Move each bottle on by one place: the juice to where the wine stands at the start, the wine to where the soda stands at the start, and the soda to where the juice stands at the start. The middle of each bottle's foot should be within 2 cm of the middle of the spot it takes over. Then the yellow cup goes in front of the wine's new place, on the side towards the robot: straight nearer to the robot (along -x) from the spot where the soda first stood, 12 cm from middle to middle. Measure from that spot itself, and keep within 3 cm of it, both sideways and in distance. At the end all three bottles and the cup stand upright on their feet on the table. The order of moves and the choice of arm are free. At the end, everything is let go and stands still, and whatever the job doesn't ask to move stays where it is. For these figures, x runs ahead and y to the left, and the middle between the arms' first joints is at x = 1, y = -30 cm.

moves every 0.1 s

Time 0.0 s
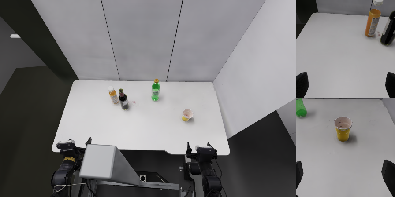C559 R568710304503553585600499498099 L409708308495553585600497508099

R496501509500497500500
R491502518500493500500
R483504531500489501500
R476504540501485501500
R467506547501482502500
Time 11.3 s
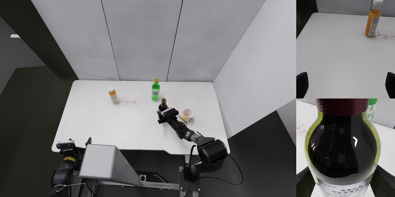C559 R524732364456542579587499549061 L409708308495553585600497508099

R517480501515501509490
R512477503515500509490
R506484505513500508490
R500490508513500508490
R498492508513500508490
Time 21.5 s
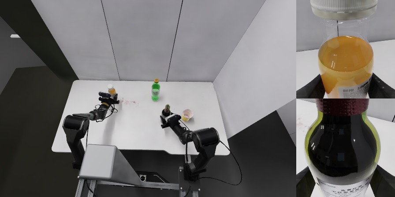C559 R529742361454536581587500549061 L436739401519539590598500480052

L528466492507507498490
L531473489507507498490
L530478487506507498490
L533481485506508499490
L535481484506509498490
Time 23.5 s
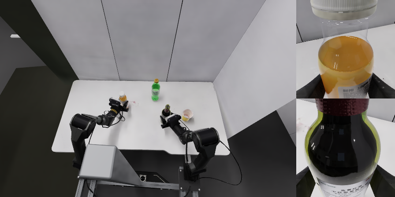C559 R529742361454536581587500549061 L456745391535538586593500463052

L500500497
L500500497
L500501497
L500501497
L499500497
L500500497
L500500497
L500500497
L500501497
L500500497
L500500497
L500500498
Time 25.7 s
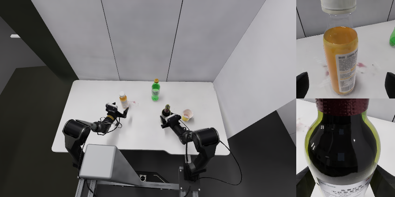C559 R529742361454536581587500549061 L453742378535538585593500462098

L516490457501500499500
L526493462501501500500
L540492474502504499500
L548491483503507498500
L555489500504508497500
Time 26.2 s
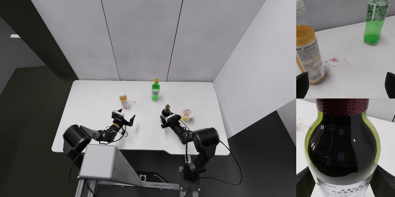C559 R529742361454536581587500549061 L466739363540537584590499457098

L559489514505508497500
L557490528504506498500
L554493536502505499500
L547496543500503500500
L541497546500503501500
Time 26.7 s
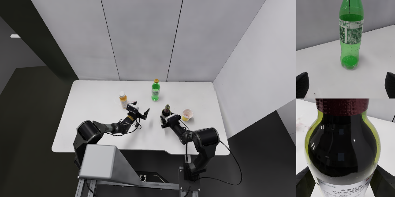C559 R529742361454536581587500549061 L493734376550530581586498448098

L530498543
L521499540
L513499531500501502500
L509500524
L505500514
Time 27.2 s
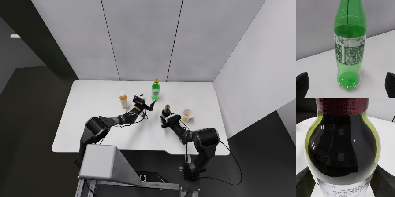C559 R529742361454536581587500549061 L501734389550530581585498448098

L502501506
hold
hold
hold
hold
hold
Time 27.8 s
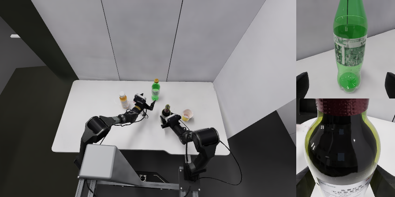C559 R529742361454536581587500549061 L502734390550531581585499447098

hold
hold
hold
L506502508
L511504515
L517508524
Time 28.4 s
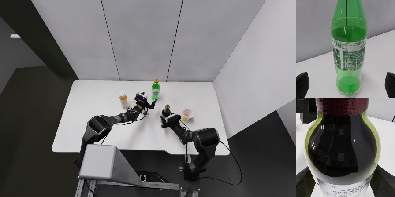C559 R529742361454536581587500549061 L503734393551530581585500447098

L519510527
L514509520
L511509518
L509508517
L508507517
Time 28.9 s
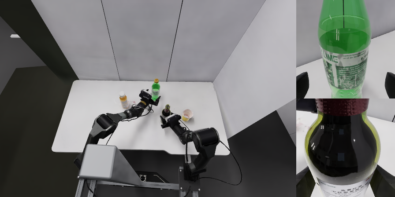C559 R529742361454536581587500549061 L511738402551531580584501446098

L506506514
L504504510
L503503508
L503503507
L503503507
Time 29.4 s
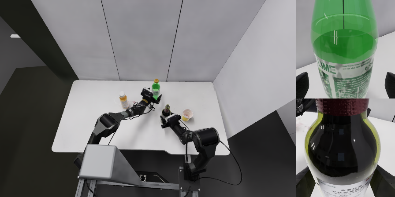C559 R529742361454536581587500549061 L514740406551531580584501446098

L503503508
L502504508
L502503506
L500502504499498499491
L499501502499498499491
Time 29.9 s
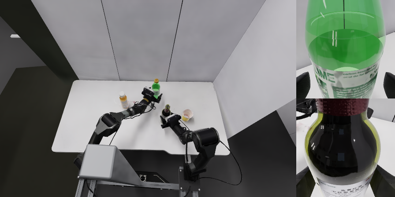C559 R529742361454536581587500549061 L515741409551531580584501446092

L499500501499499499482
L499500500499499499482
L500500500499499499482
L500500500499499499482
L499500500499499499482
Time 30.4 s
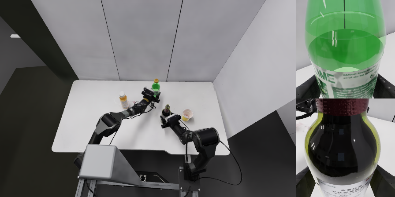C559 R529742361454536581587500549061 L515741409551531580584501446061

L499500501499499499482
L499500500499499499482
L499500500499499499491
L499500500499499499491
L499500500499499499491
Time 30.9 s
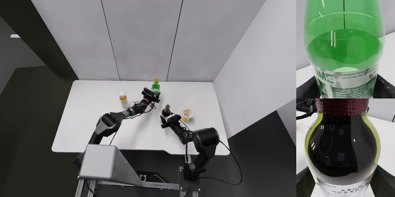C559 R529742361454536581587500549061 L515741409551531580584502446060

hold
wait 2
L499486503503498497490
L500473506506498496490
L499460506506498496490
L497447506507498496490
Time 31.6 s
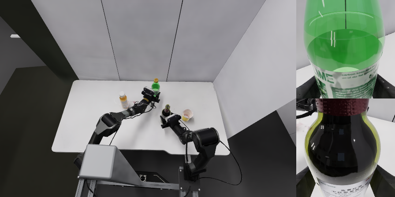C559 R529742361454536581587500549061 L514741409550533580585501447060

L486431506507499496490
L476415507508499495490
L479421509510498494490
L469417511512498493490
L477433508511498494490
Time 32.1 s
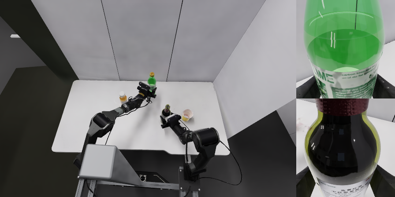C559 R529742361454536581587500549061 L507728410549534580585500448060

L469432505509499495490
L464433505510500495490
L461433504510500494490
L460432506511499494490
L474441504511500494490
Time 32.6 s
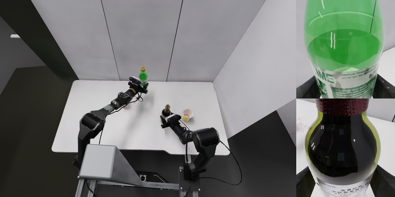C559 R529742361454536581587500549061 L491717413548535581586500449060

L475446502510500494490
L472448501509501494490
L470449500509501495490
L465450502509500495490
L462452502509500495490
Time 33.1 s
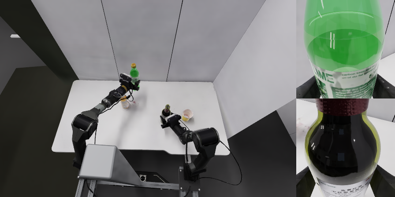C559 R529742361454536581587500549061 L476712415545535582588500452060

L462454501509500494490
L476457499509502494490
L478459498509502494490
L476460498509502495490
L471461498508502495490
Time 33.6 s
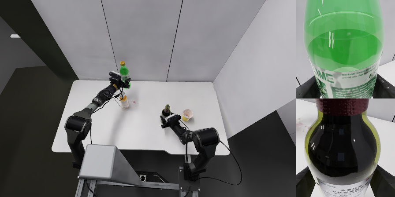C559 R529742361454536581587500549061 L460710417541535584590500456060

L477462498508503496490
L475465497508502496490
L472469496508503496490
L469471496508503496490
L478470496508503496490
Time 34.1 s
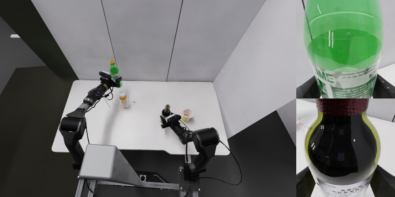C559 R529742361454536581587500549061 L446709418540534585591499458060

L476474495507503496490
L474478493507504496490
L479479491508506497490
L483488487508509497490
L489496482508512497490
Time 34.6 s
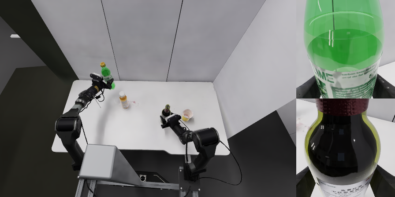C559 R529742361454536581587500549061 L431713416542532585590497457060

L502504478508515498490
L512512477507516498490
L517514478507517498490
L520514480507516497490
L521513482507514497490
